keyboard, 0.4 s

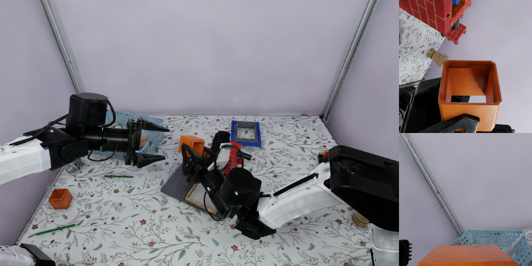R -22 432 453, -48 -20 85, 72 46 52, 48. L -99 404 442, 91 34 24, 18 -85 50, 72. Camera 678, 0 64 77, 100 1 0

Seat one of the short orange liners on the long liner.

R> x13 L> d15 r1 w11 i2 q2 l1 z14
